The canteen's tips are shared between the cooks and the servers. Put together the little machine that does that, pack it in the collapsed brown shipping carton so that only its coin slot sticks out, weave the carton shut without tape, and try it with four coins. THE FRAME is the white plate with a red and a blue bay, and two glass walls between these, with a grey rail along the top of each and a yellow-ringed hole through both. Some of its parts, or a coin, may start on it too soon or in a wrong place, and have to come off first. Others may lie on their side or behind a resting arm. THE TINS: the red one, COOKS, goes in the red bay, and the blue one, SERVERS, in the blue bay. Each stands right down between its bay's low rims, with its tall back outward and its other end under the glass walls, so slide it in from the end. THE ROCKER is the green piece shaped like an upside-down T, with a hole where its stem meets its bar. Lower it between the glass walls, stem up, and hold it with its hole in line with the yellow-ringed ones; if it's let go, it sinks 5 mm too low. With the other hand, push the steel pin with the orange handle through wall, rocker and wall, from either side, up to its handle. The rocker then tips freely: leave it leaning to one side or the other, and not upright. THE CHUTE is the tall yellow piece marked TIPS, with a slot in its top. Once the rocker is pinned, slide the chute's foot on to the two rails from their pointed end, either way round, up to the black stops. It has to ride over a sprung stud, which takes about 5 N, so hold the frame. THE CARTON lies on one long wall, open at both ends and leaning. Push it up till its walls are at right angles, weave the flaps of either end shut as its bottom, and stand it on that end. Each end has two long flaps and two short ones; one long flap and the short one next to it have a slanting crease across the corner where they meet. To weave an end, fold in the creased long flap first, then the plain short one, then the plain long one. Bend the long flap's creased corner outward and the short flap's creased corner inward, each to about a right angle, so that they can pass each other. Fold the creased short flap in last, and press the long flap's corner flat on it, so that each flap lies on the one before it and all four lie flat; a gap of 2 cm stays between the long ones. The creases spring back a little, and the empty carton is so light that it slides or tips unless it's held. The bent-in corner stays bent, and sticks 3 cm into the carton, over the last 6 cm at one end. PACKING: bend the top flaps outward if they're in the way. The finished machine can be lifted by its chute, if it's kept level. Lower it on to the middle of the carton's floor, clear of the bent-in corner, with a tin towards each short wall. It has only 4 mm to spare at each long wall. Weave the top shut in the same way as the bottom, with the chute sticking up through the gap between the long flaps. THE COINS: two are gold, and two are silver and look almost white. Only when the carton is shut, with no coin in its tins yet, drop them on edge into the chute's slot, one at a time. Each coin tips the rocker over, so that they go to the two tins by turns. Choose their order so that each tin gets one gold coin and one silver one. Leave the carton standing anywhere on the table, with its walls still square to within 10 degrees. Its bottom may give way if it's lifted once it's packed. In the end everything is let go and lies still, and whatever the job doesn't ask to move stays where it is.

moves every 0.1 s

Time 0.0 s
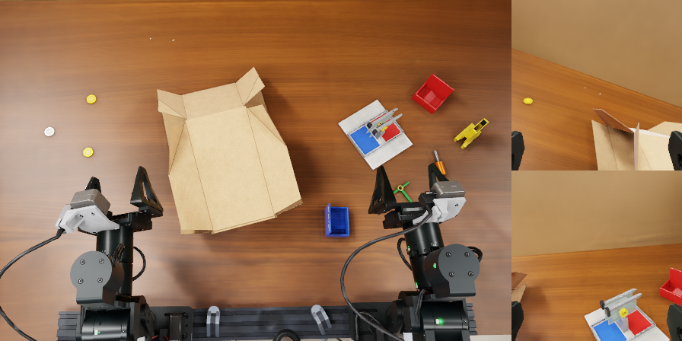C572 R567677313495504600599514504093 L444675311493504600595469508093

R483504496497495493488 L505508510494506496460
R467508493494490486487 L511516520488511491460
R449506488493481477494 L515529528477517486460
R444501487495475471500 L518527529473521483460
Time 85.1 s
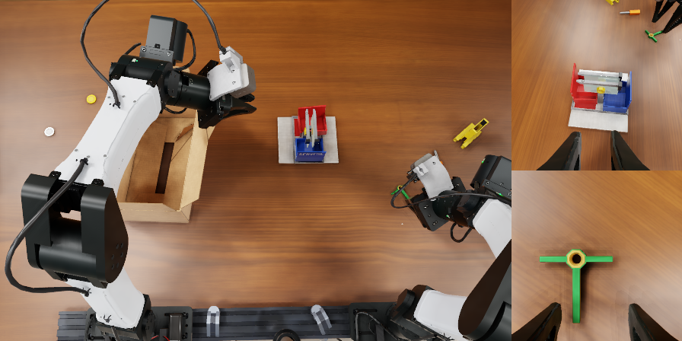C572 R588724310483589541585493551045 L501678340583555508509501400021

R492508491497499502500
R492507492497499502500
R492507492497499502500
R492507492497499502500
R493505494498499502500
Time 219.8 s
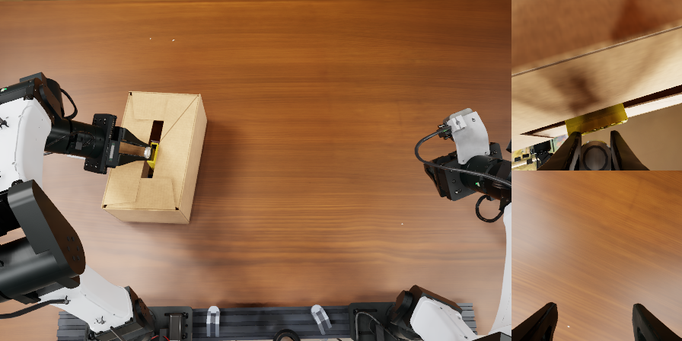C572 R585685316486586549594496534050 L452689326569572508519471594021

L498492508505497499490
L498492508505498499490
L498492507505498499490
L499491506504498498490
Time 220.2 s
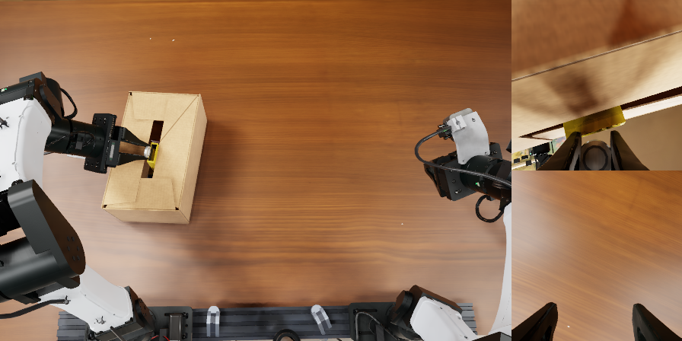C572 R585685316486586549594496534050 L451689327569572509519470594021

L499491506504498498490
L500492505503499499490
L499493504503499500490
L498494504503499500490
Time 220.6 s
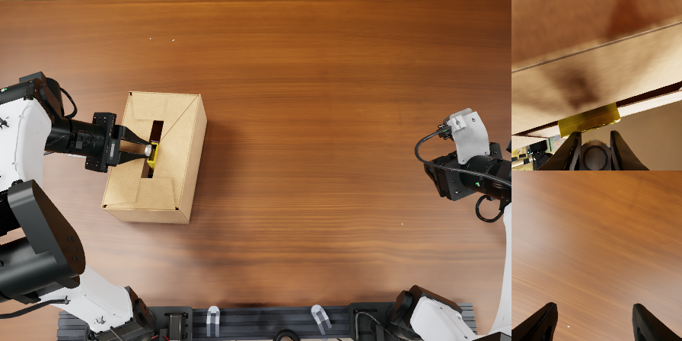C572 R585685316486586549594496534050 L452688328570570510517469594021

L498494503
L498494502
L499496502
L499498501
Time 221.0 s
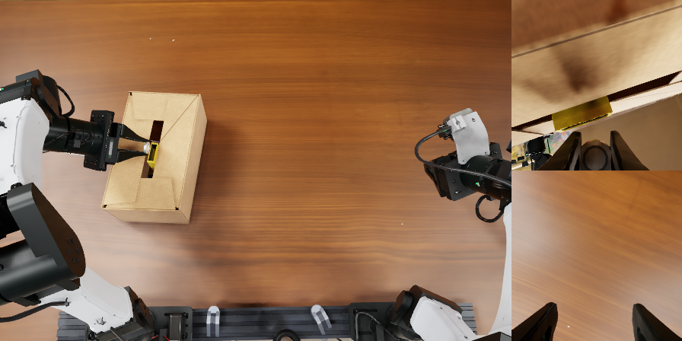C572 R585685316486586549594496534050 L452687328570570512517467593021

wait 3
L502501499500501500490
L505502499499502500490
L504502499
L503502499
L503503499
L503503499
L503503499
L503503499
L502503499
L501502499
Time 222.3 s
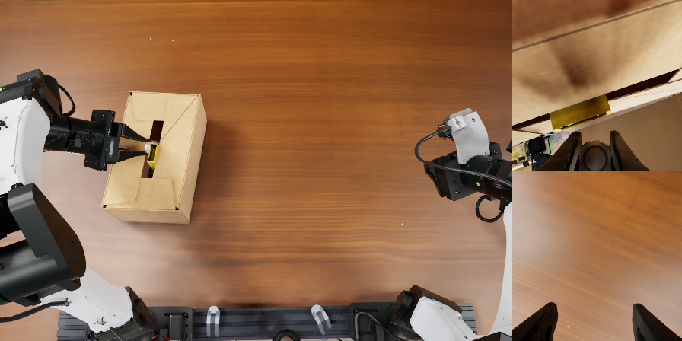C572 R585685316486586549594496534050 L452687328570570512518467593021

L501503499
L501503499
L500502499
L500502499
L500502499
L499502499
L500502499
L500502499
L500502499
L501502499
L502503499
L502502498
L502502498
L501502498
L501502498
L501502498
L501502498
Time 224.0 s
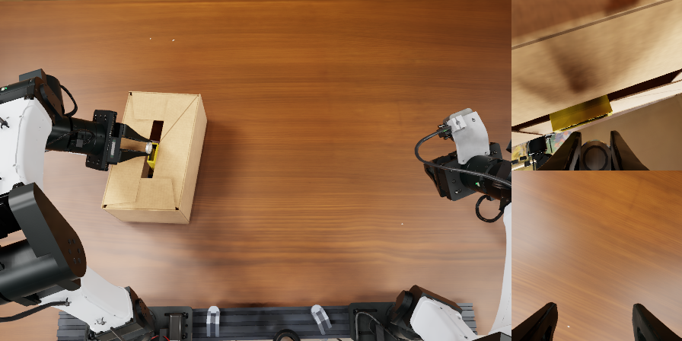C572 R585685316486586549594496534050 L452687328570570511518467593021

hold
hold
hold
hold
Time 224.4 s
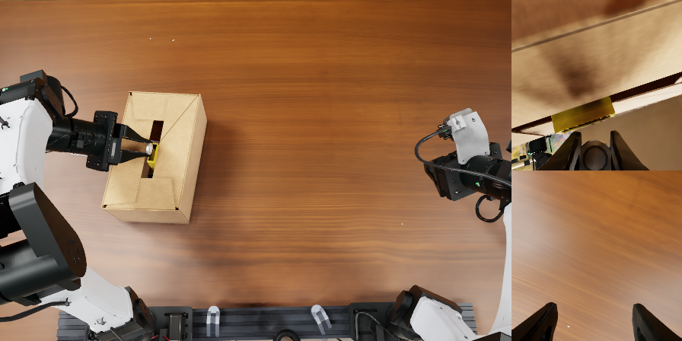C572 R585685316486586549594496534050 L453687328570570511518468593021

L500500500500501500526
L500500500500501500526
L500500501500501500515
hold
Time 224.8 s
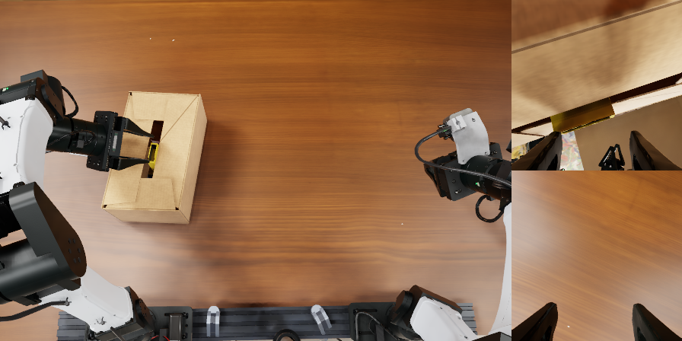C572 R585685316486586549594496534050 L453688328570570511518468593045

hold
hold
hold
hold
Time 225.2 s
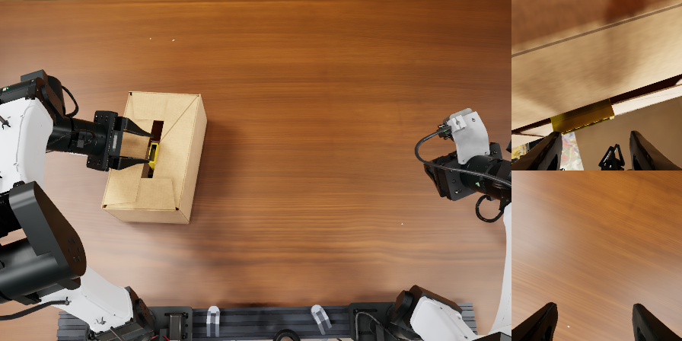C572 R585685316486586549594496534050 L453688328570570511518468593045

hold
hold
L497481498501500505505
L495463497501500509505
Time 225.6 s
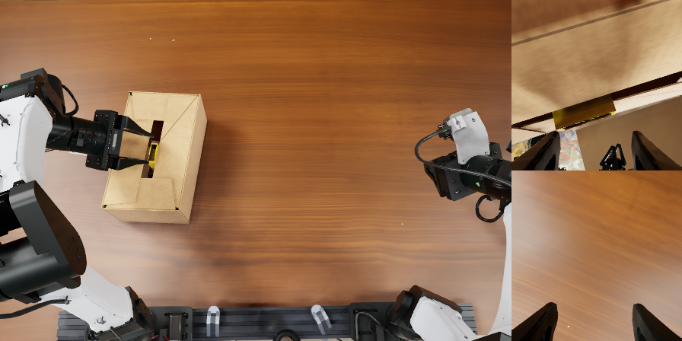C572 R585685316486586549594496534050 L453686328570571508520470594048

L480461498500499524500
L466466497500498538500
L462479496499497540500
L463489494497496536500
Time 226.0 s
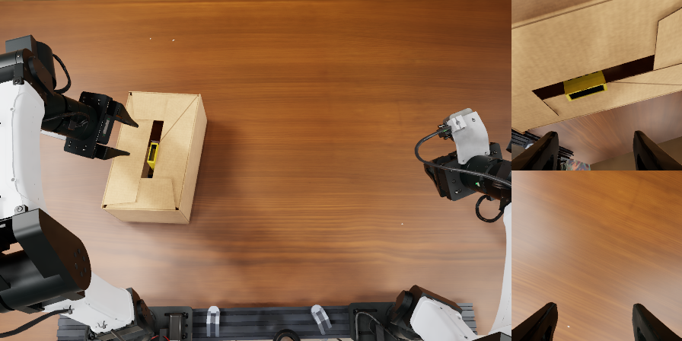C572 R585685316486586549594496534050 L446677328545589507530478593049

L472496494497496524500
L482496495498496515500
L489494496500496508500
L494492498501497505500
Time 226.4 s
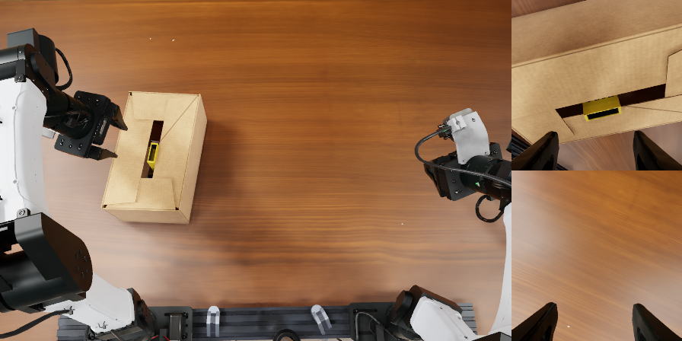C572 R585685316486586549594496534050 L441678327532595504532485594049

L495492498502497504500
L497492499502497503500
L498492499502498502500
L499493499
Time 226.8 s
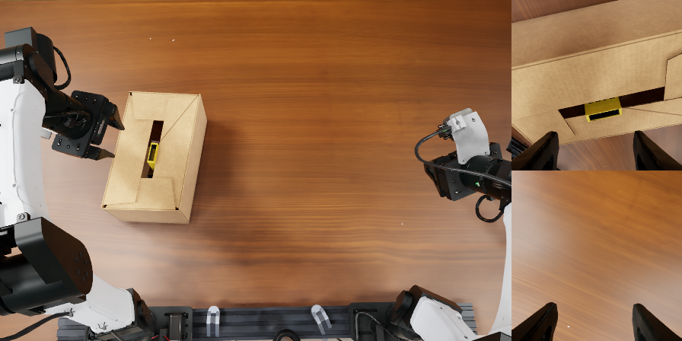C572 R585685316486586549594496534050 L440677327530595505530486594049

L500496499
hold
hold
hold
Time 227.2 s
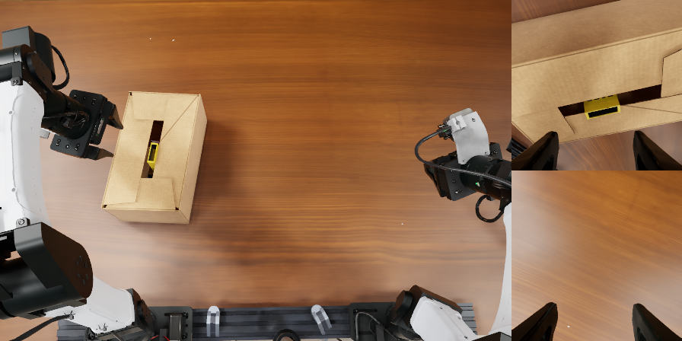C572 R585685316486586549594496534050 L440676327529595506530485594049

hold
hold
hold
hold
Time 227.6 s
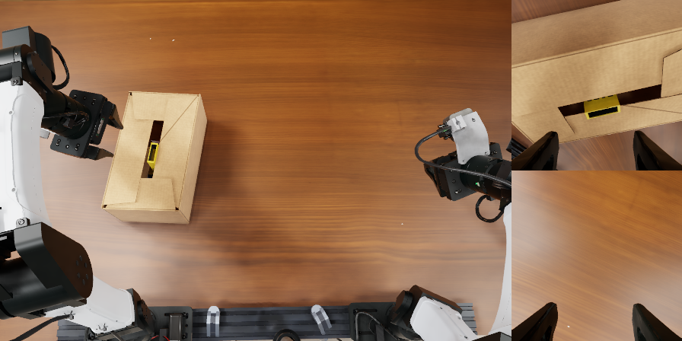C572 R585685316486586549594496534050 L440676327529595506530485594049

hold
hold
hold
hold
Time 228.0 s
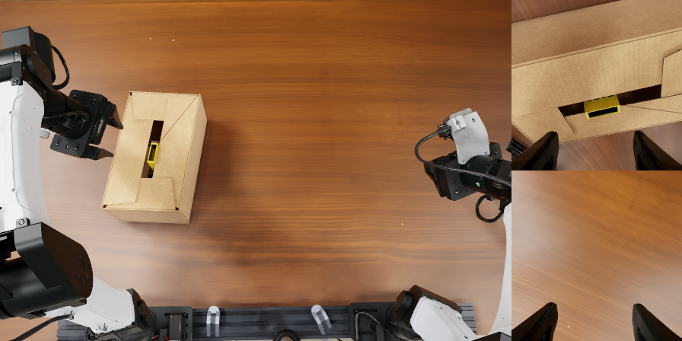C572 R585685316486586549594496534050 L440676327529595506530485594049

hold
hold
hold
hold
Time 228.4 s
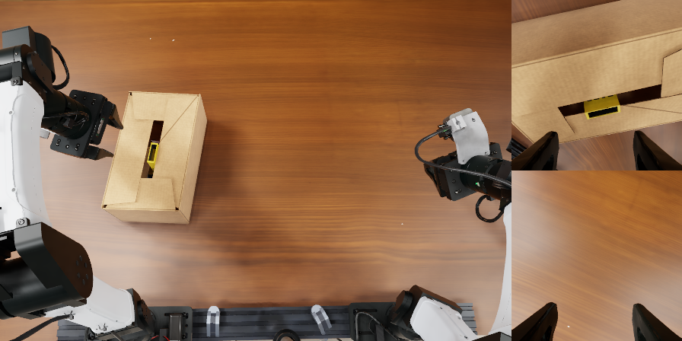C572 R585685316486586549594496534050 L440676327529595506530485594049

done
